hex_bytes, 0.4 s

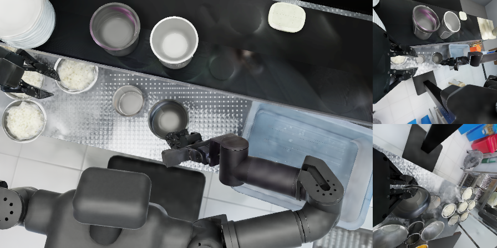R -50 1297 62, -52 83 22, -10 -31 95, 8. L -346 953 184, 48 86 -14, -44 10 -89, 35. Camera 1509, 0 100 9, 100 0 0

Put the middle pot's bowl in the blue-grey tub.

76E7877638037FB803FFF800800800800800800A72
